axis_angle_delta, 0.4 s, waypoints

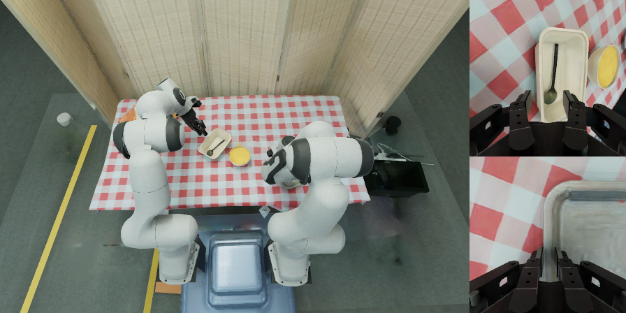R 362 -226 31, 1 0 -100, 40 -92 0, 15. L 575 177 97, -31 -48 -82, -45 -69 57, 42. Camera -196 -18 1246, 48 1 -88, 1 -100 -1

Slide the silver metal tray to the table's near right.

right position: -0.7 -0.7 -0.2; rotation: -0.31 0.84 -0.45 0.7; gripper: 0.0
left position: 0.1 0.2 0.0; rotation: -0.70 0.31 0.65 0.3; gripper: 4.2
